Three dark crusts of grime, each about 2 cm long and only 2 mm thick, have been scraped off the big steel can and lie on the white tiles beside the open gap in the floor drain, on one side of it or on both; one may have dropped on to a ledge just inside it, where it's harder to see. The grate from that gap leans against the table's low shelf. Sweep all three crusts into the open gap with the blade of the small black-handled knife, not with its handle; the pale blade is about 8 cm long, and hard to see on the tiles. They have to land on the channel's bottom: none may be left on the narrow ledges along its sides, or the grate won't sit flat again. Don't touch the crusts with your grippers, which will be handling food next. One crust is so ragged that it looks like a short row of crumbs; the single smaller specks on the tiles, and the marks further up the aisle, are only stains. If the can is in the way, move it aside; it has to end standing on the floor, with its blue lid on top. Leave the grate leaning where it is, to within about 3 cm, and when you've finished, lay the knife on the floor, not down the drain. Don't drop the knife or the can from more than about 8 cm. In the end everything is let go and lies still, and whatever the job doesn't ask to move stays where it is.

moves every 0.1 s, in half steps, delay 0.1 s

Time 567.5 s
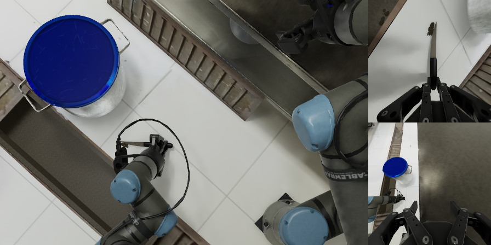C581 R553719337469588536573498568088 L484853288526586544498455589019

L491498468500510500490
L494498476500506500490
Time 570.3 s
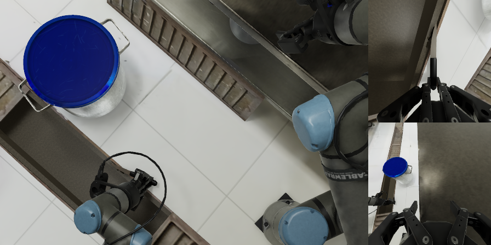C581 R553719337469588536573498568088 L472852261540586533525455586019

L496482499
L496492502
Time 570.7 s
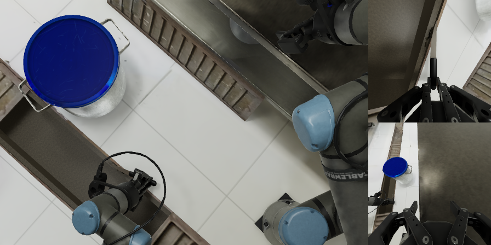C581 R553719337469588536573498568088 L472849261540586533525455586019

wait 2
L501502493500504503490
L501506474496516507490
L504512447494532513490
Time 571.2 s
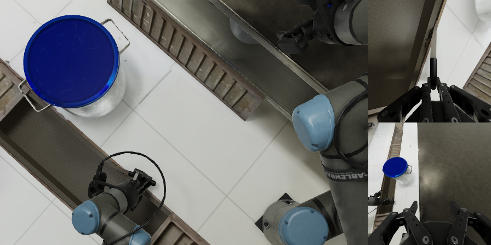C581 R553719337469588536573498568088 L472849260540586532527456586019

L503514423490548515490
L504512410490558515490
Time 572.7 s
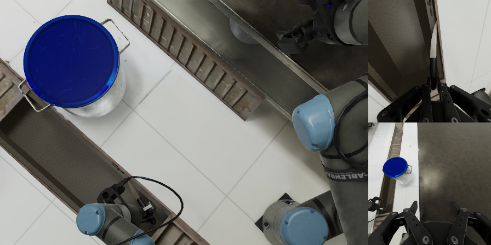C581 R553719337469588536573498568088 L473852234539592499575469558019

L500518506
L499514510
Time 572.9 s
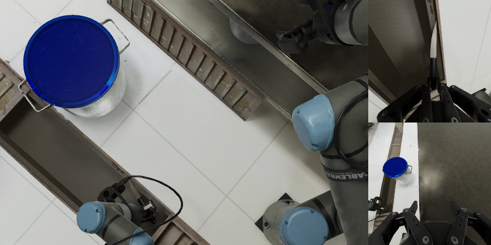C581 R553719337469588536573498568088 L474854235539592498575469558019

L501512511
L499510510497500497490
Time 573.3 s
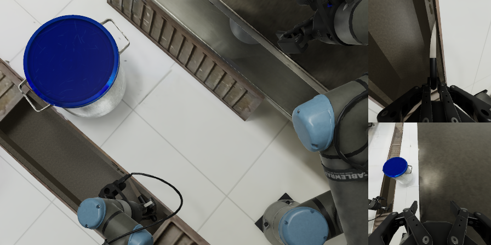C581 R553719337469588536573498568088 L474856236540592497575469558019

L479502518
L473500524498500499490
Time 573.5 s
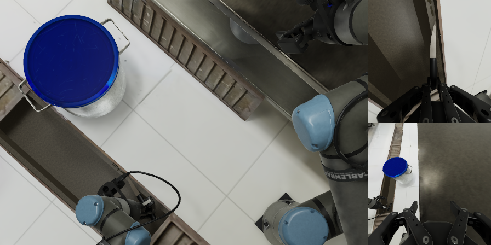C581 R553719337469588536573498568088 L472857237540591496575469558019

L481500518
L481500518
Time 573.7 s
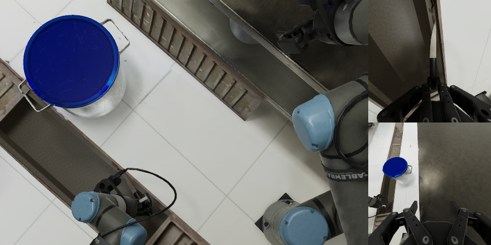C581 R553719337469588536573498568088 L470857239541591496575469558019

L480500517
L475500523
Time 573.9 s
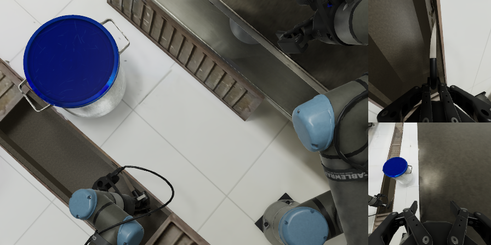C581 R553719337469588536573498568088 L468856241541591495575469558019

L483500517
L481500518
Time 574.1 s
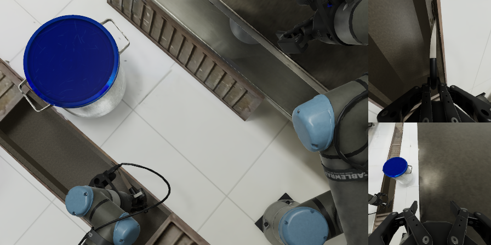C581 R553719337469588536573498568088 L466857243541591495575469558019

L479500518
L475500523
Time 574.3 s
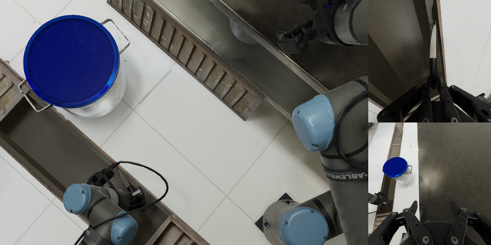C581 R553719337469588536573498568088 L464857245541591495575469558019

L481500515498500499490
L483500517
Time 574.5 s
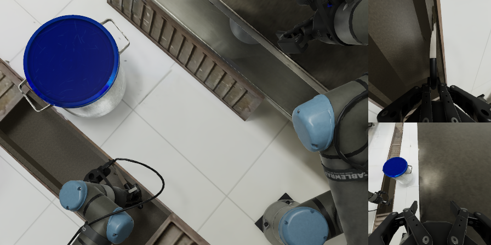C581 R553719337469588536573498568088 L463857246541591495575469558019

L479500518
L475500523
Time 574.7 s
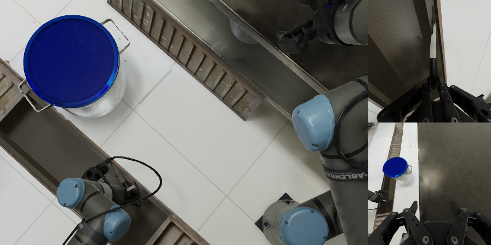C581 R553719337469588536573498568088 L461856248541591495575469559019

L480500517
L483500517
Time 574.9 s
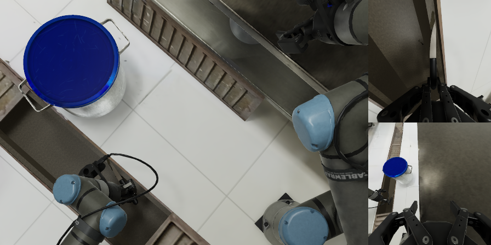C581 R553719337469588536573498568088 L459857249541591495575469559019

L480500520
L475500523
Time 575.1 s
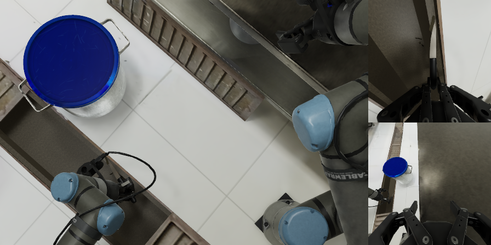C581 R553719337469588536573498568088 L457856251541591495575469559019

L481500518
L483500504498500499490
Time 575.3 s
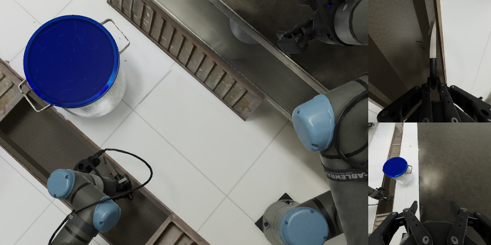C581 R553719337469588536573498568088 L455856253541591495575469559019

L483500493
L476500487
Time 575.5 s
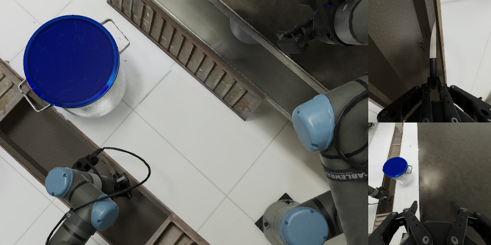C581 R553719337469588536573498568088 L453856252542591494575469559019

L478500489
L481500491
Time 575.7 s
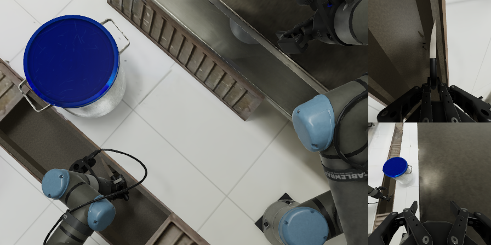C581 R553719337469588536573498568088 L452856252542591494575469559019

L484502491
L488502495
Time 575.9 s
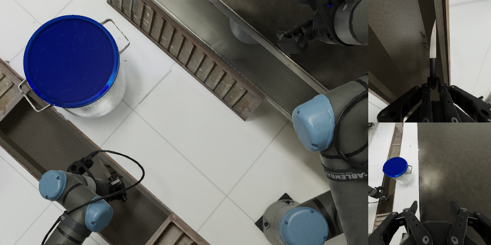C581 R553719337469588536573498568088 L451856251542591494575469559019

L490490496
L493476496
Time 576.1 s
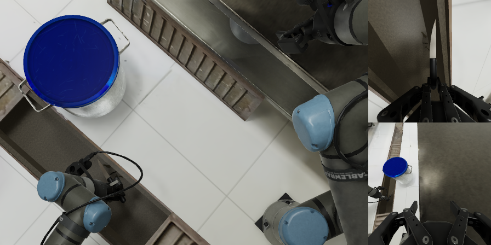C581 R553719337469588536573498568088 L450856250542591494575469559019

L491472495
L493474496
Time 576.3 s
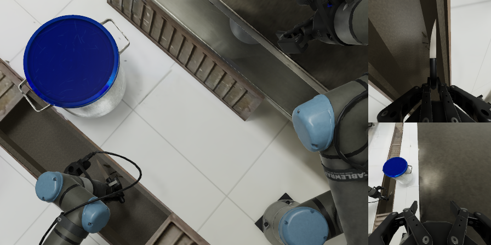C581 R553719337469588536573498568088 L449854250542591494575469559019

L490474496
L494482498
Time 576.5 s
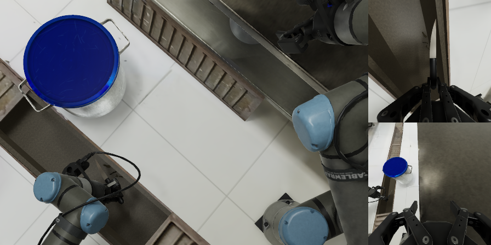C581 R553719337469588536573498568088 L449852249542591494575469559019

L496490499
hold
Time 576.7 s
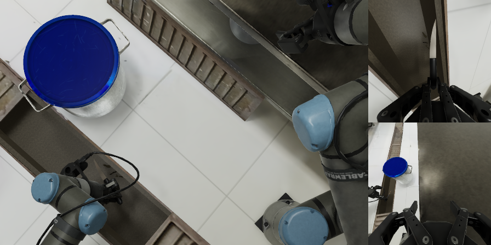C581 R553719337469588536573498568088 L448851249542591494575469559019

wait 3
L503502505497500503490
L511504521493498508490
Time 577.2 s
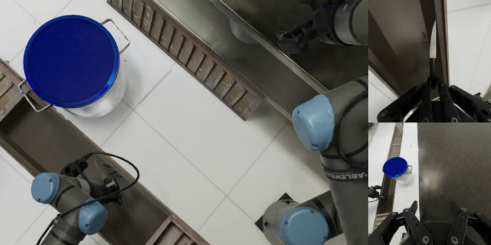C581 R553719337469588536573498568088 L448850249542591494575469559019

L525508541490494515490
L539510558487488521490
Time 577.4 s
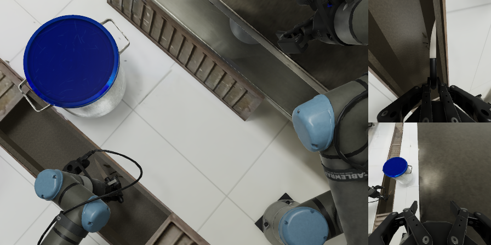C581 R553719337469588536573498568088 L450851252538592492575474561019

L552510572486486528490
L560510577489484530490
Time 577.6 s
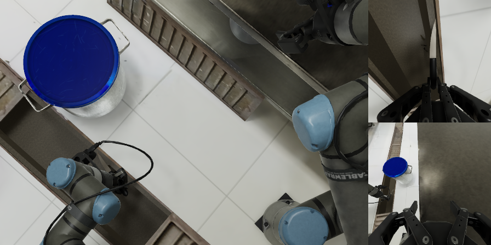C581 R553719337469588536573498568088 L455852258531594489574483565019

L565508578492484530490
L563506568496484526490
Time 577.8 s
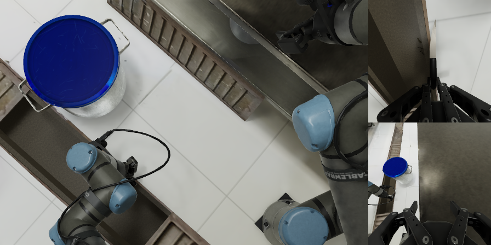C581 R553719337469588536573498568088 L460852266522597488572493569019

L555504553498486520490
L536502534501492514490
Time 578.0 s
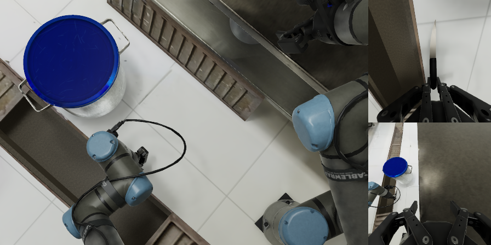C581 R553719337469588536573498568088 L466853271515598488569498572019

L518502516500496506490
L506502502
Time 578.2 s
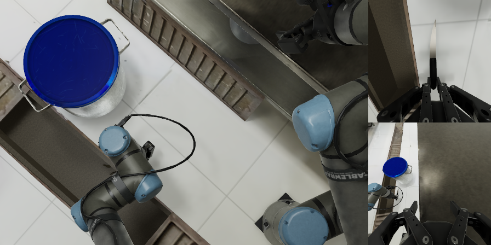C581 R553719337469588536573498568088 L468852273513599489568500573019

hold
hold
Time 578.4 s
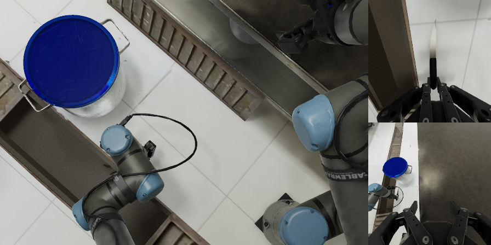C581 R553719337469588536573498568088 L468853273513598488568500574019

hold
L499504502
L500508500
L500510500
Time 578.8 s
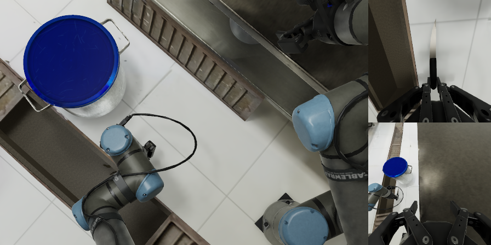C581 R553719337469588536573498568088 L468853273513598488568500574019

L500508500
L501508498
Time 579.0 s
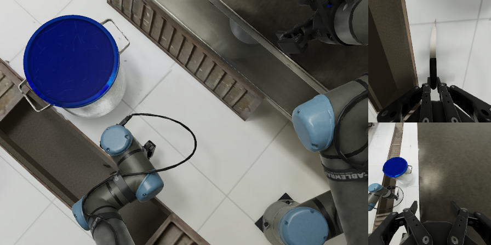C581 R553719337469588536573498568088 L468854273513599489568500574019

L501508498
L501508498
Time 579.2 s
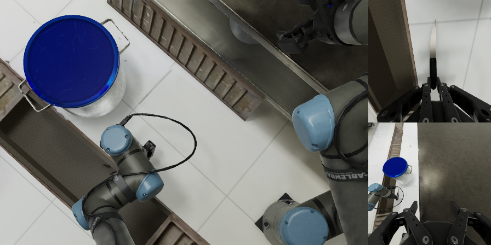C581 R553719337469588536573498568088 L468854273513599489568500574019

L501508498
L501508498
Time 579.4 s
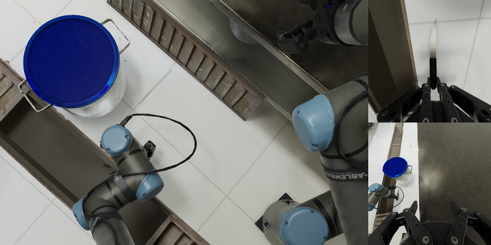C581 R553719337469588536573498568087 L468855273513599489568500574019

L501508498
L501508498
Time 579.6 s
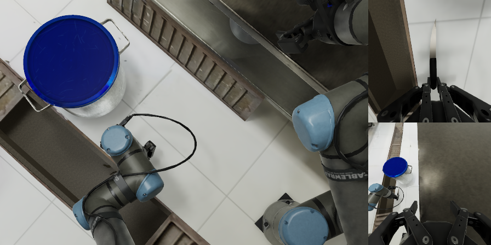C581 R553719337469588536573498568087 L468855273513599489568500574019

L501508498
L501508498
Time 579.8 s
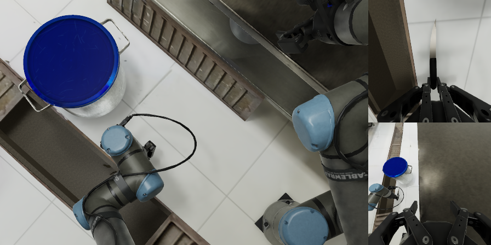C581 R553719337469588536573498568087 L468856273513599489568500574019

L501508498
L501506498
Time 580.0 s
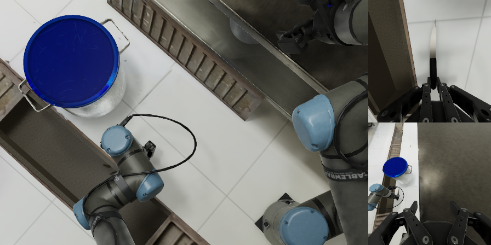C581 R553719337469588536573498568087 L468856273513599489568500574019

L501504498
hold
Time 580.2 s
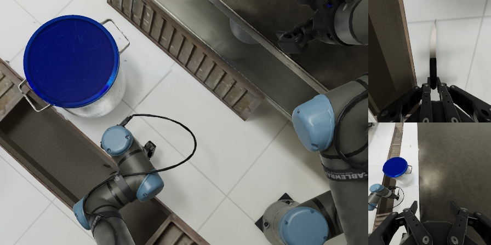C581 R553719337469588536573498568087 L468857273513599488568500574019

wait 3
L500500500500500500518
L500500500500500500518
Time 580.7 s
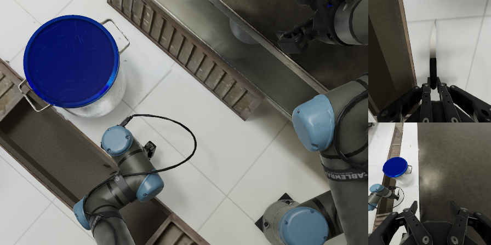C581 R553719337469588536573498568087 L468857273513598488568500574019

L500500500500500500518
L500500500500500500510
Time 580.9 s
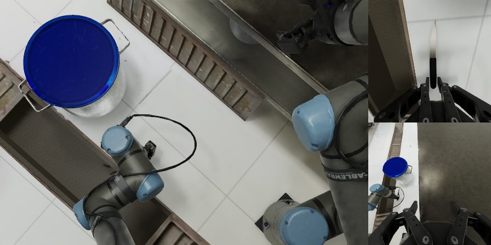C581 R553719337469588536573498568087 L468857273513598488568500574037

hold
hold
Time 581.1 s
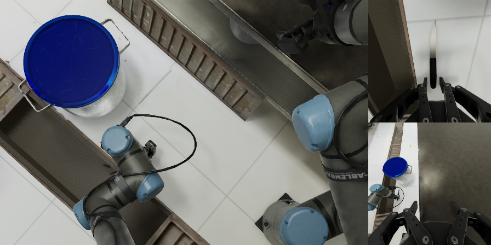C581 R553719337469588536573498568087 L468857273513598488568500574037

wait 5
L500488500500500500534
L500476500500500500534
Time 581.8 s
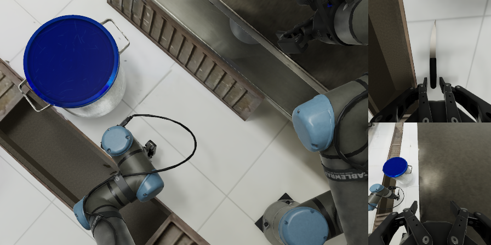C581 R553719337469588536573498568087 L468857273513598488568500574037

L499466502502500501533
L499472502502500501521
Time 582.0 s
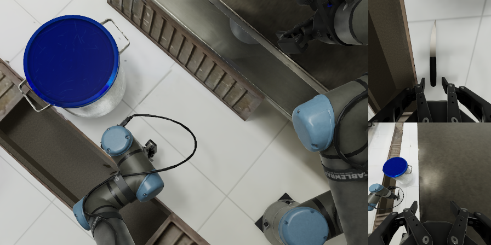C581 R553719337469588536573498568087 L468854273513598488568500574061

L499472502502500501526
L499470502500500500517
